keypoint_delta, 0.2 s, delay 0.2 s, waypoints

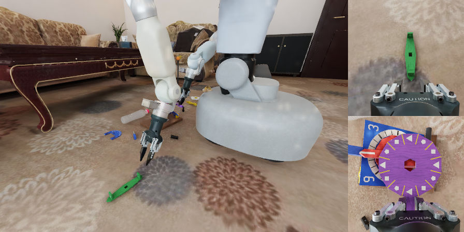R 43 334 951, -31 94 -12, 61 30 74, 18. L -120 400 458, -33 87 -37, -75 0 66, 37. Camera 474, 0 41 91, 100 0 0

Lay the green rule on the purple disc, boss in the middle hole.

R500500500497499497503501503 L500500500497500502505500497
